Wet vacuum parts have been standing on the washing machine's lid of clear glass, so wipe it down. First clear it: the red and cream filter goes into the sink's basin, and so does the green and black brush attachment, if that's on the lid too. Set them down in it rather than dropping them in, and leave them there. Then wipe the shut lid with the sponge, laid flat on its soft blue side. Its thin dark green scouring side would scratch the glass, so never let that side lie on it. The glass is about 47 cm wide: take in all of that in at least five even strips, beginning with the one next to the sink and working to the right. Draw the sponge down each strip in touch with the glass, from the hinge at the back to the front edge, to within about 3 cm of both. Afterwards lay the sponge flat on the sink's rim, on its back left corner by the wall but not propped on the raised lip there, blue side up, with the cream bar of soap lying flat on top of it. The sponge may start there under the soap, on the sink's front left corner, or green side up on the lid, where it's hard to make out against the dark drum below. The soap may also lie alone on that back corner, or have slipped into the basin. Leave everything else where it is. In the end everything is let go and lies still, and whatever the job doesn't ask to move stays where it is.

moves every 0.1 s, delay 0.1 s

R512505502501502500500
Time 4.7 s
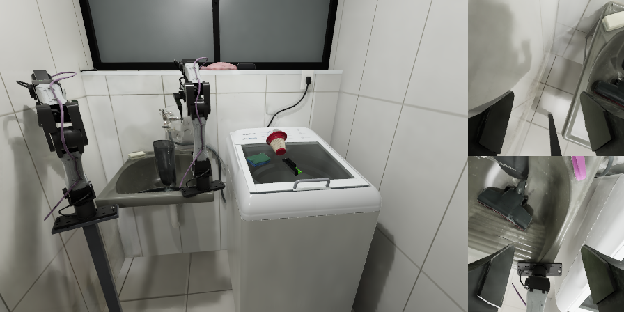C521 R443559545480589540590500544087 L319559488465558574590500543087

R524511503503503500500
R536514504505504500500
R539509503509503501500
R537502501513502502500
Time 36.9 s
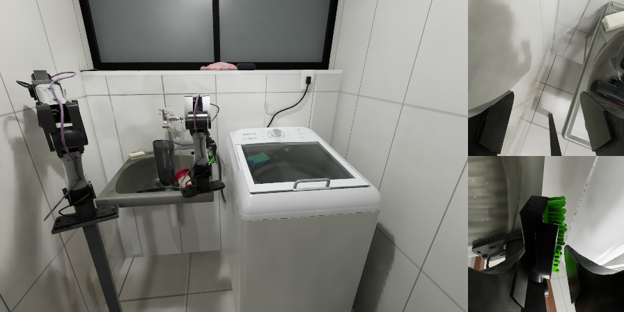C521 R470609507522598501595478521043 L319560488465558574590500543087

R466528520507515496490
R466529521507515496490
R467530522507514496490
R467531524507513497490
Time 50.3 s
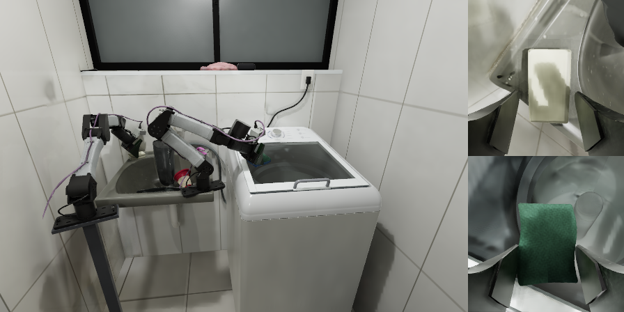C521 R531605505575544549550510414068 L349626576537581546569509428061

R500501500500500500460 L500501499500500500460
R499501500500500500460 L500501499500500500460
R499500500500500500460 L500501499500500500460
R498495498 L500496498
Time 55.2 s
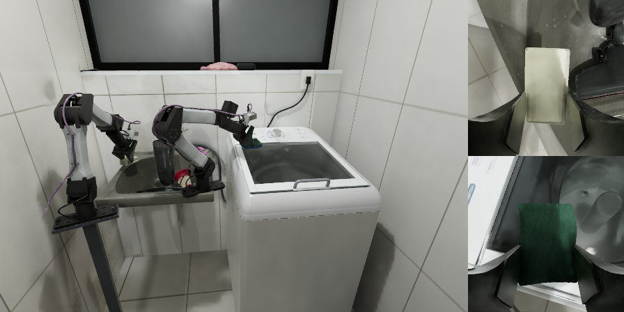C521 R523590527579549537537511408064 L356618534509583554597504478050

R503499520502528500490 L495490462507467504490
R501509517500526501490 L494491460507466504490
R500521510498520501490 L494491460507466504490
R499527507497515500490 L493492458507466504490
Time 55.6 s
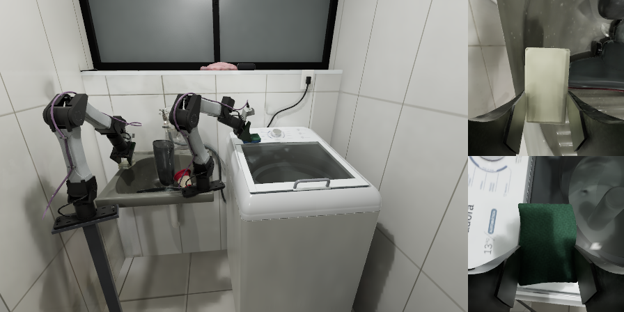C521 R523588540584548524518516403064 L359617521495583555600505502050

R500533499496511499490 L493493456506465504490
R501535497496508499490 L492496452504465504490
R497541491493504502490 L491499448503465505490
R492547486488501505490 L490501445502465505490
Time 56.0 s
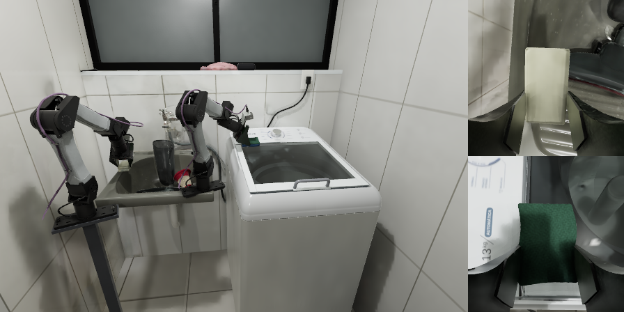C521 R522594543585549517511516402064 L362615511483581556597504524050

R493542473486501505490 L489502443501464505490
R495536463486502504490 L487502443501464506490
R497535449486502504490 L485502446501466507490
R497538437485502505490 L483503449501469507490
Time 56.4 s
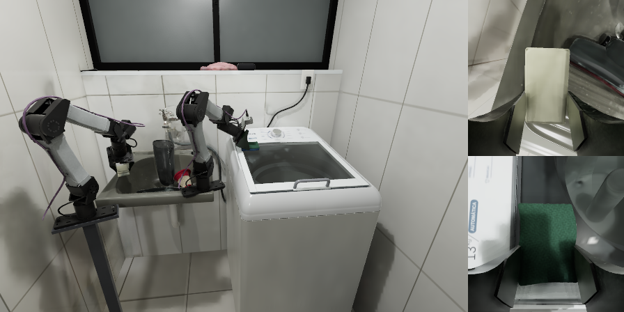C521 R522600540585550516509515402064 L366615496469582549586502551050

R497540432484501506490 L482503452501471508490
R494541434484499508490 L481502454501473509490
R492542437484497509490 L482501454501474509490
R491542441484497510490 L481500455501475510490
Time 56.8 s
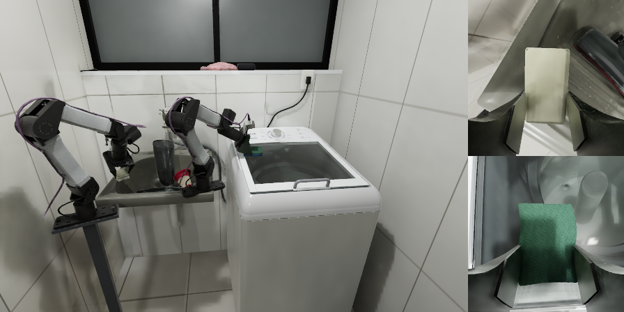C521 R524601524587549511504515401064 L368616486461583540573501568050

R490543443485498511490 L480502455501476510490
R489543444486500512490 L479504456502476510490
R487543447486500513490 L478505458502478511490
R485544448487501514490 L475512466501483512490
